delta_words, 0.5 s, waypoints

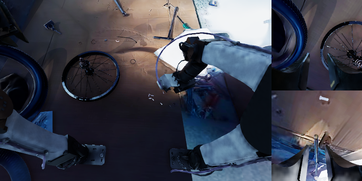R 208 529 244, -18 98 -8, -39 0 92, 32. L -423 317 329, -24 87 44, 88 1 47, 35. Camera 559, -1 92 39, 100 1 0

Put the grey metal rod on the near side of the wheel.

L right 5 up 11 near 10 cw 1 open 1
